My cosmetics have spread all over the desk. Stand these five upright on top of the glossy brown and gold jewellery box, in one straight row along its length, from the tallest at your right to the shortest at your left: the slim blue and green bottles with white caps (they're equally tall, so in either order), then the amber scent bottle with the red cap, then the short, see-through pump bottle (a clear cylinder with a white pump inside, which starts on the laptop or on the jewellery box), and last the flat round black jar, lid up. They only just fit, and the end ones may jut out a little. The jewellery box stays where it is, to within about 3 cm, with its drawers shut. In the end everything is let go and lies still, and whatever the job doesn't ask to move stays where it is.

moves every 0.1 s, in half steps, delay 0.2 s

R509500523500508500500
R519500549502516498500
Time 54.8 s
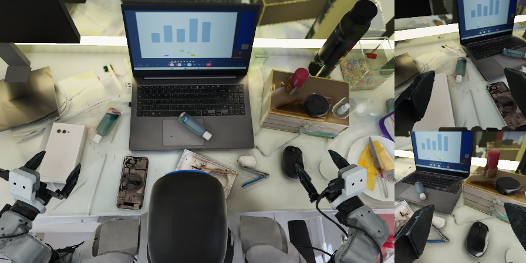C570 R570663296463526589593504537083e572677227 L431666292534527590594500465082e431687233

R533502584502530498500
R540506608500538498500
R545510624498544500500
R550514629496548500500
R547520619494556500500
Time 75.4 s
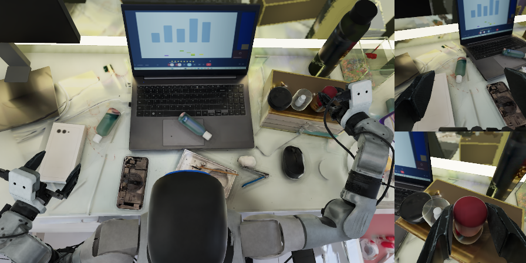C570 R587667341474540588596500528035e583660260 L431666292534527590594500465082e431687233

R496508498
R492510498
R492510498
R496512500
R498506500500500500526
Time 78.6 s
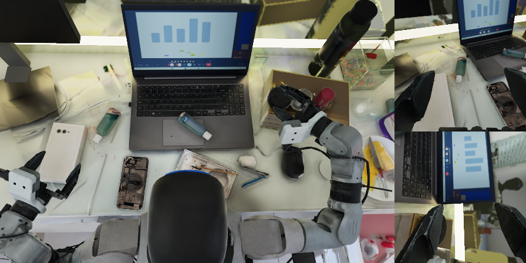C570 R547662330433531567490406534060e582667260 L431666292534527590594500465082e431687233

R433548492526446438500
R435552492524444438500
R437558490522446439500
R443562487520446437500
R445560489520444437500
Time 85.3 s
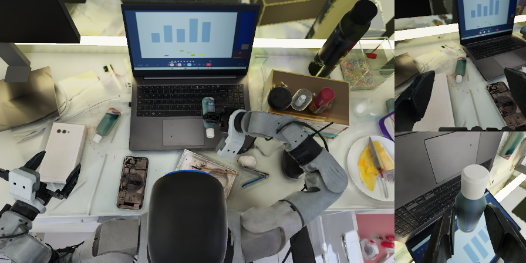C570 R515683324437567538429430506031e577658277 L431666292534527590594500465082e431687233

R548450499477562557490e528478422
R554446501479562557490
R558442503481562553490
R562442502483560555490
R566436504487560555490
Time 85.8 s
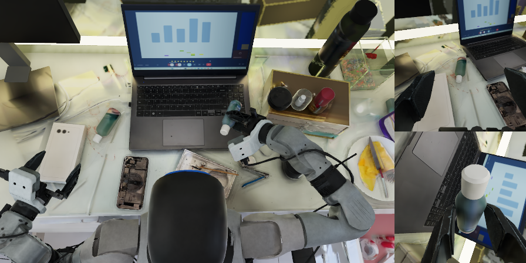C570 R528678322438555557474418550031e583655259 L431666292534527590594500465082e431687233

R580436505489560555490
R590450499483560551490
R602464494479560553490
R608472490477558553490
R615482487479558555490
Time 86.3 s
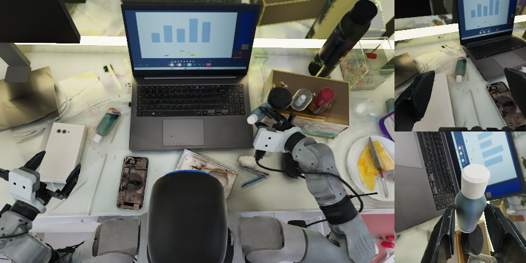C570 R545668323450540577534427560031e584662246 L431666292534527590594500465082e431687233

R624488489479558557490
R629494486479558559490
R631494484479558559490
R634500492479558557490
R636504502481556555490
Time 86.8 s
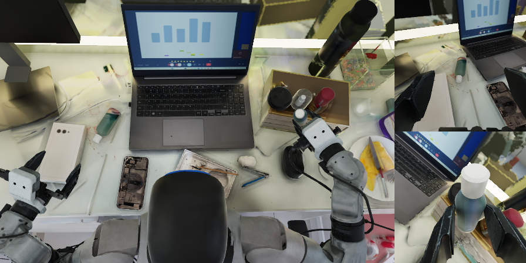C570 R571664321470534589582462542031e582667241 L431666292534527590594500465082e431687233

R626508523484550543490
R612512536486542533490
R593522545487532523490
R583526549487528517490
R571526546489522511490
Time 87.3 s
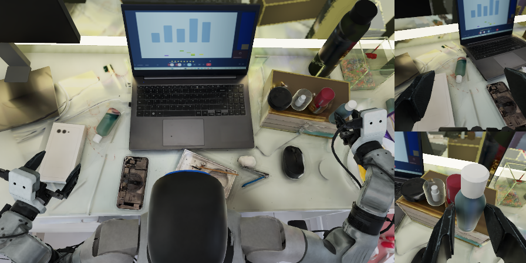C570 R597664328491537592599494513031e583663248 L431666292534527590594500465082e431687233

R562524540490520507490
R541522520492512502490
R522516503494506498490
R510506495496502496490
R504496498
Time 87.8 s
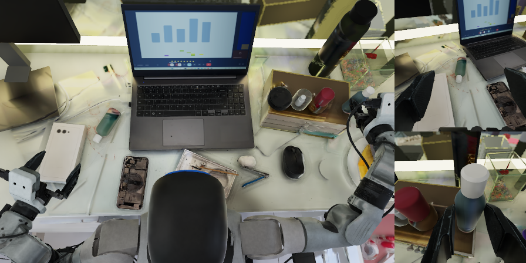C570 R608669336499541591600501501031e584659257 L431666292534527590594500465082e431687233

R502496498
R502492498
R502494498
R500494500
R500496500
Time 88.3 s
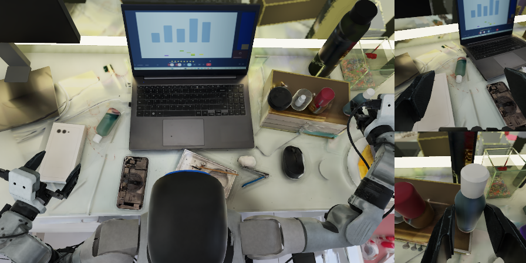C570 R608669335500542591600500500031e584659257 L431666292534527590594500465082e431687233

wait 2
R500504502
R500510504
R500514506
R500518506
R502522504
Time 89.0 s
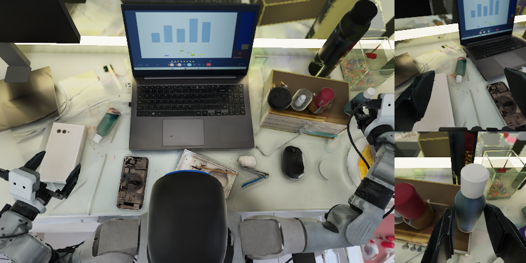C570 R608669336499541591600499501031e584659257 L431666292534527590594500465082e431687233

R502518502
R502516502
R500516500
R500514500498502502527
R500510500498502502527
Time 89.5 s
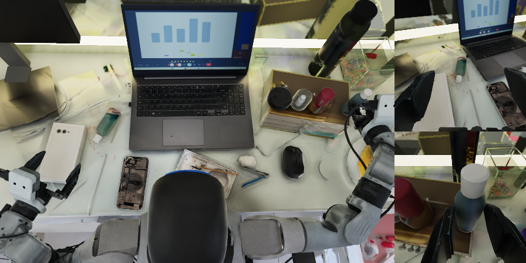C570 R608671336499541591600500502031e584660258 L431666292534527590594500465082e431687233

R502510500498502502518
R500508500
R500508500
R500508500
R500506500
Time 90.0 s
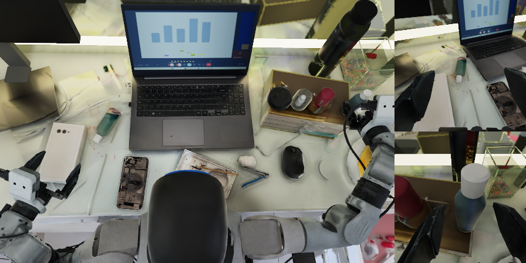C570 R608672336499541591600499501056e584661257 L431666292534527590594500465082e431687233

R500506500
hold
hold
hold
hold
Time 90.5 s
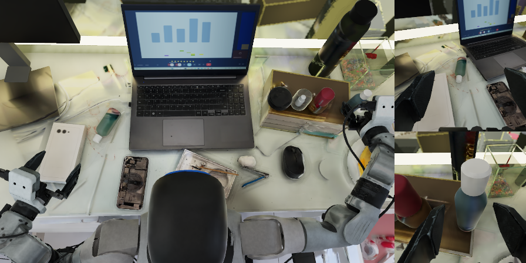C570 R608673336499541591600500501056e584661257 L431666292534527590594500465082e431687234

R501496476 L505502514501506514500
R501494452 L510504527502512530500
R496482432 L515510549503522554500
R488466431508494502500 L518512563506528572500
R470460428512482501500 L520516569509534582494e478470505
R452458431516472501500 L520516569509536582494e474464507
R426460438520460501500 L520518565511540582494
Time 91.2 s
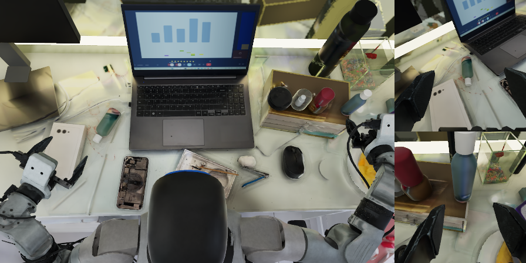C570 R608673321498544590600500502056e583663245 L434668302536538585580536451080e428684236

R411460447522450501500 L518516563513542579500
R413466459518452501494 L515522555513546579500
R426474466516458501494 L513524551512548577500
R455484481510476499500 L511524545512550575500
R479492489504488500500 L508524542512552573500
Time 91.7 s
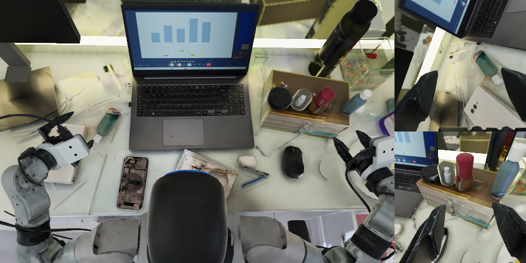C570 R591667310469531590595501533051e581666236 L438674315536553577526573437075e423676242

R494496494 L506526536512556571495
R498498494 L506528530512558569495
R500498496 L505532524510562566495
L505532518508564564500
L503536512506566562500
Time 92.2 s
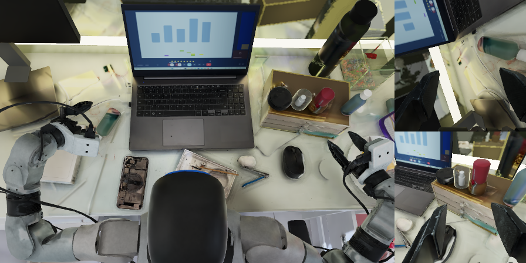C570 R589666309465530589593500537051e580667234 L439679323534565568464576445070e420668251

L500542506501566560500
L498548498499568558500
L494552494495568558500
L491552490495570560500
L490546493497570560500
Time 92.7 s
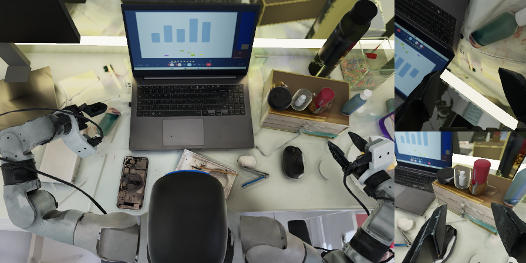C570 R589666309464530589593500538051e580667234 L439685327533577554412546488068e421660266

L471552490496562566500
L482550495498564562500
L484530503501552550495
L492518508504542538495
L496510506503524520500
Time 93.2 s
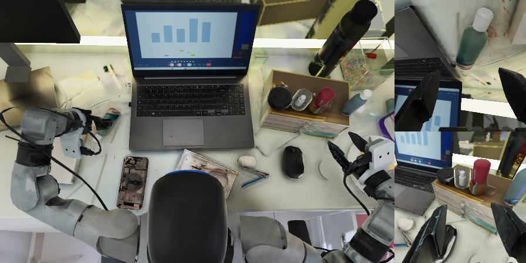C570 R589666309464530589593500538051e580667234 L438693326523589539406511531067e424654272

L500508502500512508500
L502496506504504502500
L503488510506502502500
L503486510508502500500
L505486510506502500500
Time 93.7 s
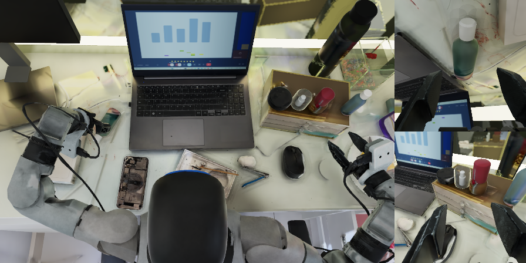C570 R589666309464530589593500538051e580667234 L437697325517592535410501544064e424651272

L507488510
L504490506
L502494504
L502496502
hold
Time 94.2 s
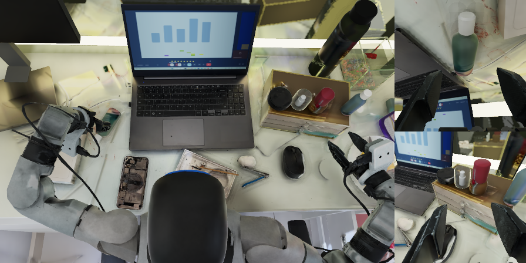C570 R589666309464530589593500538051e580667234 L438695326518591537410500544064e424651272

hold
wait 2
L506520508
L517540515500502500500
L519552517
L513548515
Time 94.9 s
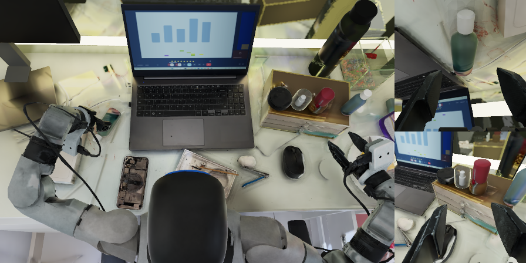C570 R589666309464530589593500538051e580667234 L439698328517591537411499545064e424651272

L507544514e502504504
L507540512e502500504
L502530502500500498489
L498520496498500500489
L498508498498500500494
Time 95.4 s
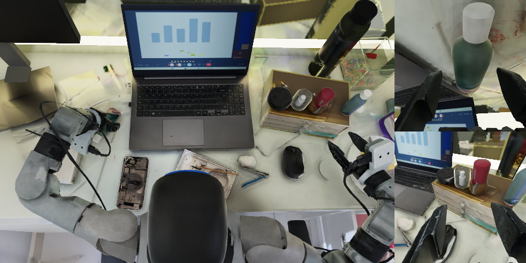C570 R589666309464530589593500538051e580667234 L441707330518591538411498546059e425654275

L498506496
L498504498
hold
L498502498500500500472
L500500500500500500472
